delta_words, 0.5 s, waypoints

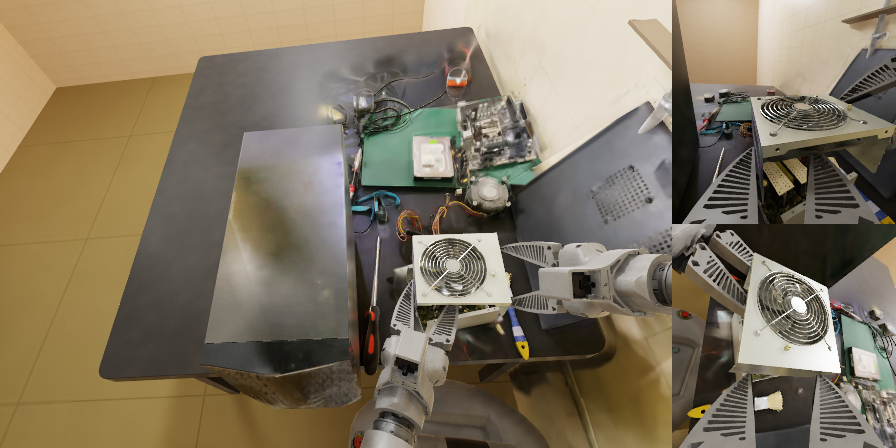R 250 607 273, -38 81 45, 2 -48 88, 82. L 115 637 254, 37 28 89, 93 -11 -35, 68. Camera 768, -8 83 55, 100 10 0

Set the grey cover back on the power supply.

R left 10 down 5 away 6 ccw 5 tipright 2 close 1 L right 17 down 1 near 11 cw 3 tipright 4 open 17
